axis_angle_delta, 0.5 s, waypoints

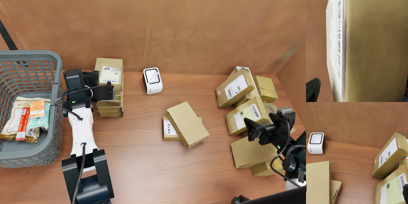R 284 -294 320, 92 17 -35, 18 -98 0, 103. L 514 288 231, 84 -28 -47, -49 -2 -87, 69. Camera -17 198 921, 52 -16 -84, -9 -99 13

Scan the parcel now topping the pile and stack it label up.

right position: 0.0 0.0 0.0; rotation: -0.64 0.39 -0.66 0.2
left position: -4.6 -0.8 0.5; rotation: 1.00 0.04 -0.07 1.8; gripper: 7.0
